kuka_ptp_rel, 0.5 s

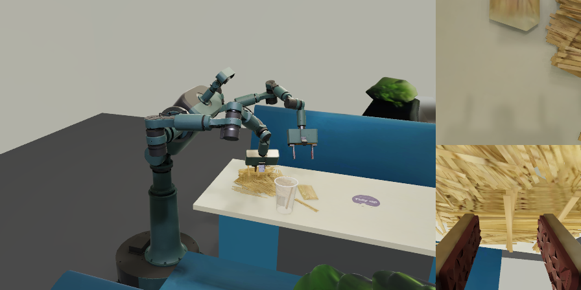R joints 44 91 146 80 137 -32 -59, 581 19 100, -19 55 -82, -95 -32 0, 31. L joints -55 61 19 -84 -116 52 23, 772 196 124, 17 -46 -87, -94 -34 0, 86. Base. Camera 930 -1700 865, -29 89 -34, 95 31 0

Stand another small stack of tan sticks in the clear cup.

R: PTP_REL {A1 -3.70, A2 4.37, A3 -2.87, A4 -3.01, A5 -0.98, A6 3.67, A7 0.41}
R: GRIP(24.1)
L: GRIP(85.8)
